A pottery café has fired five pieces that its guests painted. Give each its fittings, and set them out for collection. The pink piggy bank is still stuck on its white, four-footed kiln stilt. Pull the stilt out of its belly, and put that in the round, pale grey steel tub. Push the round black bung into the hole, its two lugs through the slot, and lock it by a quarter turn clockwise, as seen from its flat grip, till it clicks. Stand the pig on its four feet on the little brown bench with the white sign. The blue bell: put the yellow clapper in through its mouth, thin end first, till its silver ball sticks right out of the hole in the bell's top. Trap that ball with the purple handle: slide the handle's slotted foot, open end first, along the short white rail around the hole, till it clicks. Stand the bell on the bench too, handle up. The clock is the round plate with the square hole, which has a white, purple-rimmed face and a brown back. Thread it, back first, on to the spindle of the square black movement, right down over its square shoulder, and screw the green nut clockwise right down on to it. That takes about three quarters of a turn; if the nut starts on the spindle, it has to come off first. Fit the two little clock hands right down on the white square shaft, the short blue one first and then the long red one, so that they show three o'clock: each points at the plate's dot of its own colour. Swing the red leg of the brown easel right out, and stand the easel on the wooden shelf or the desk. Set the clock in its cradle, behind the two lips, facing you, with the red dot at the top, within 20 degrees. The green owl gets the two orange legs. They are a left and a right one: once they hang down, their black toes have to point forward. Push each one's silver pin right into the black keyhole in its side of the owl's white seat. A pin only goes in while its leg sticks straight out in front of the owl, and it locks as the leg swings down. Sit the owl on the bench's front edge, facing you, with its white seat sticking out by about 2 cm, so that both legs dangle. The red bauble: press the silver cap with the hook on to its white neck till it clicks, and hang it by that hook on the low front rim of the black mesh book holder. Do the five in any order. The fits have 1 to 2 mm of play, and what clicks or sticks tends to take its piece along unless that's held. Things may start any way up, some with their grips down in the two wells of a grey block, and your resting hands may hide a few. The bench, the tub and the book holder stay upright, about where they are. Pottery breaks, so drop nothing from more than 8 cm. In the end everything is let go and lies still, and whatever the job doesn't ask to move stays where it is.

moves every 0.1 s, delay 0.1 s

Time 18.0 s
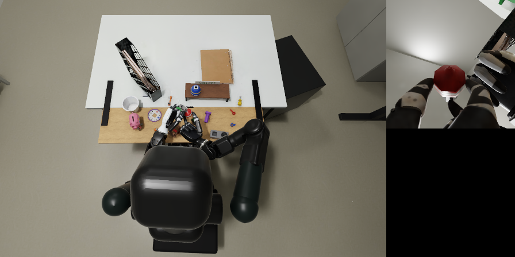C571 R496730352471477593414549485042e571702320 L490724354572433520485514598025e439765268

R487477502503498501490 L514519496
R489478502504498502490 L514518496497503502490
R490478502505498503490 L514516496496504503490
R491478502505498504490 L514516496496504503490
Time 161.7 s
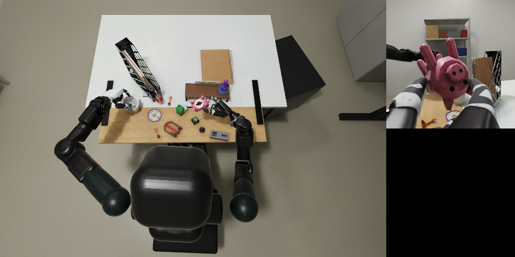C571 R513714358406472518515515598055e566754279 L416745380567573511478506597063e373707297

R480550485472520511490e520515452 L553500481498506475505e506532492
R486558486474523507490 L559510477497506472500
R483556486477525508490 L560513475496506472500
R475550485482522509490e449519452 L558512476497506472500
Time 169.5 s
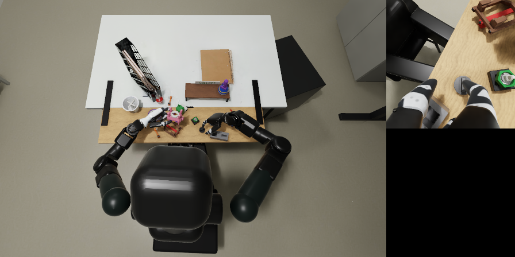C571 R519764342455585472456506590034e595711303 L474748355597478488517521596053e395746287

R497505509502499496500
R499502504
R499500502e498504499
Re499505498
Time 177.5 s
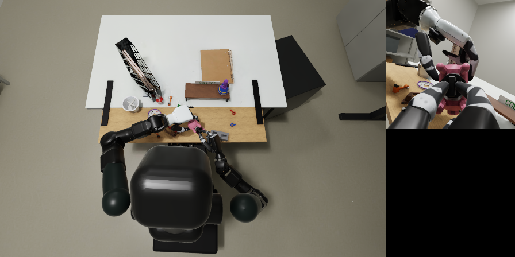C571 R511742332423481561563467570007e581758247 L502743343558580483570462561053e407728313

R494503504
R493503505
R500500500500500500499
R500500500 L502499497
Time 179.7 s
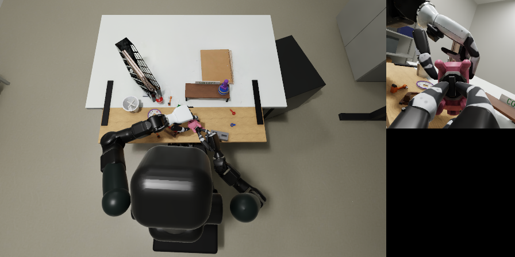C571 R510743334423481561564468570007e579759248 L502743343558580484570462561053e407729312

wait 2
R501500501492503509499 L498500499507496491490
R501500501484506518499 L495500499515492482490
R497502499481508521499 L494506494516491478490
R496504498480508522499 L494510492515491478490
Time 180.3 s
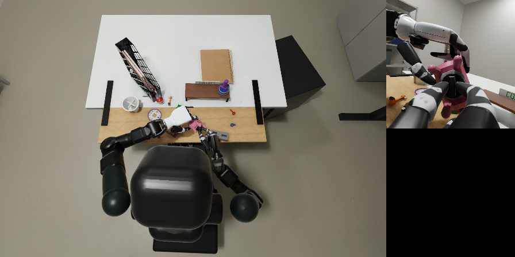C571 R511741335431476568572488569007e574761245 L503741343571571499559442556053e405735305

R497503498480508523499 L495511492514492478490
R499502499480509523499 L495510493514492478490
R499503499480509522499 L496512493515491478490e521540447
R500502500480509522499 L498512493515491478490e531538450
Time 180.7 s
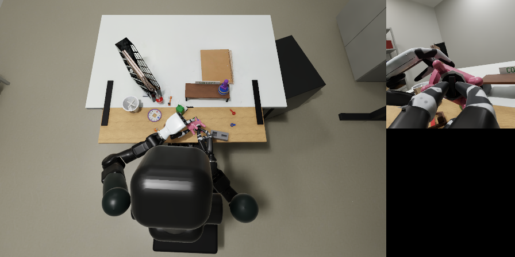C571 R510741335446476581575529559007e561764238 L500743342588543522531415543053e404750288

R500502500488506514499 L500510495506495485490
R501501500496504505499 L501507497500498494490
R502499500 L502501498
R502499501
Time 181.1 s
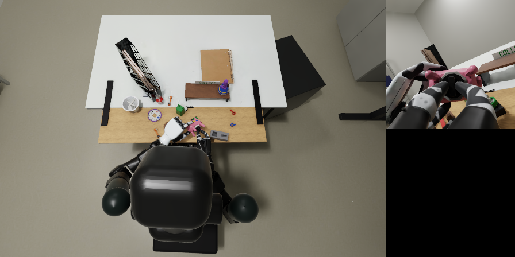C571 R510743334454481587573548549007e551765234 L500746341592526531514408536053e410758277

R502500501 L501498499
R502500501 L501498499
R502500501 L501498499
hold
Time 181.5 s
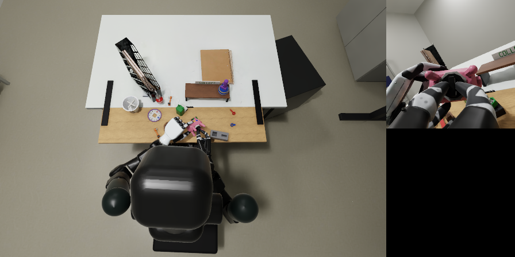C571 R510743334454480587573548549007e551765234 L500745341592526531514408536053e411758277

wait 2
R501500500500500500522
R501501500500500500522
R501500500500500500509
R497500499 L499502501
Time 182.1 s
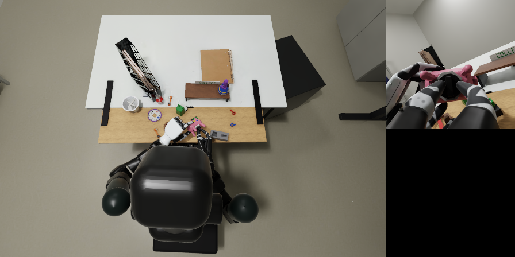C571 R511743335456480587573548548014e551765234 L500744341592524531513407535053e411758277

R497499499 L499502501
R498500499 L500502501
R498500499 L500502501
hold
R512494492
R524489485500499499500
R525489485
R519492489501499499500e532495498
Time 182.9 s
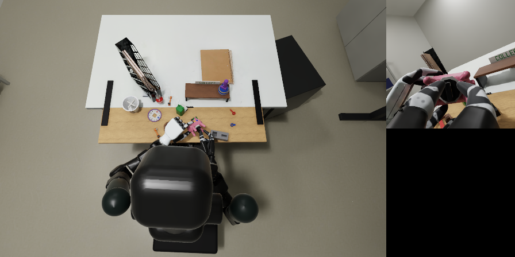C571 R517739331455480587573548549014e555765232 L500745341592525531513407535053e411758277

R510496494e527496506 L496496503490500494490
R506499498 L493491506480501487490e507506491
R503499500 L490484508477502481490e509506490
L488482509477503476490
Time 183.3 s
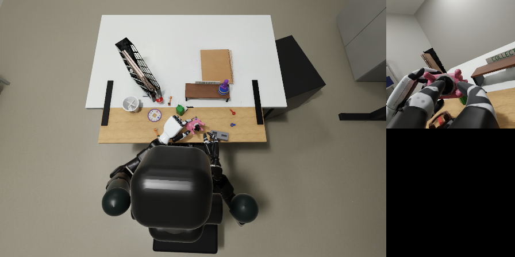C571 R519739329454481587573548549014e562764232 L499743343595521525505415553053e412759276

Re510499510 L486483510478504475490
Re511499511 L486486510478505475490
R501498502 L486486510479506474490
L486486510480507473490
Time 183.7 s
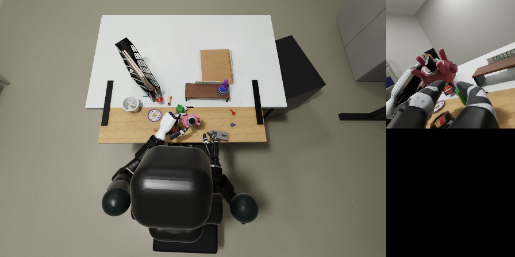C571 R519739329454480587573548550014e564763234 L493736347598488514482445582053e414760273

L487486510482507473490
L487486509483507473490
L488486509483508472490
L488487509483508471490
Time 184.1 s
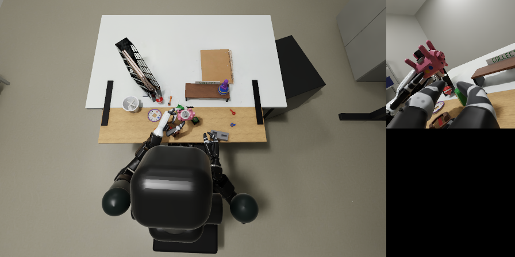C571 R519739329454480587573548549014e565763234 L488731350590459511477475594053e417761273

Re505499505 L489487509484508471490
Re505499505 L490487508484509471490
L490488509484508471490
L490489509484508471490
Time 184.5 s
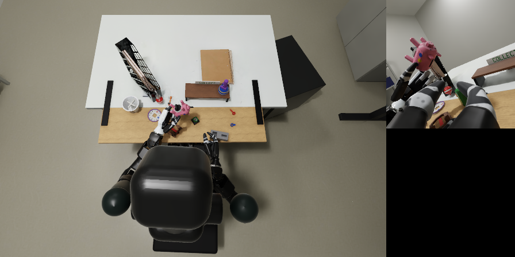C571 R519739329454480587573548549014e566763235 L484726354569429516486508599053e422762272

L492489509484508471490e530505493
L493488508485508471490e533505492
L493487508484507469490
L494489509483507470490
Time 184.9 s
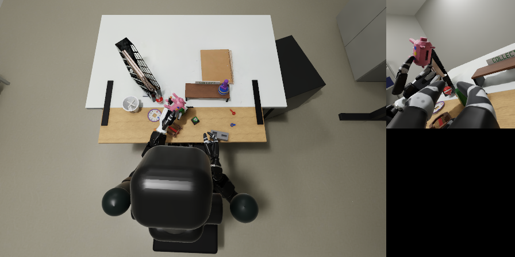C571 R519739329454480587573548549014e566763235 L480722358538413530507535593053e432764270

L495490510483507471490
L496489511484507471490
L498490511483507471490
L500492512482508471490
